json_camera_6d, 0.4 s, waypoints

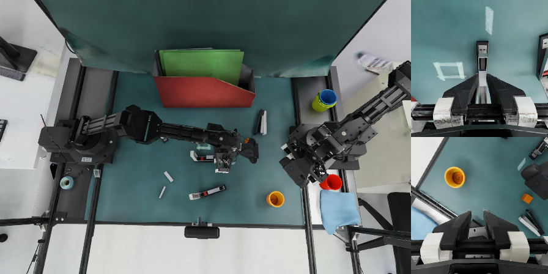R 284 106 777, -22 43 87, -60 -77 23, 19. L 41 78 930, -26 30 92, -1 95 -31, 11. Camera 975, 1 -30 -95
{"right": {"position": [0.284, 0.106, 0.777], "rotation": [-0.771, 0.468, -0.431, -0.596, -0.770, 0.229], "gripper": 0.019}, "left": {"position": [0.041, 0.078, 0.930], "rotation": [0.967, 0.091, 0.239, -0.013, 0.951, -0.309], "gripper": 0.011}}

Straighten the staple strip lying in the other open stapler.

{"right": {"position": [0.285, 0.106, 0.779], "rotation": [-0.769, 0.473, -0.429, -0.599, -0.767, 0.229], "gripper": 0.019}, "left": {"position": [0.041, 0.082, 0.930], "rotation": [0.970, 0.103, 0.219, -0.033, 0.952, -0.304], "gripper": 0.000}}
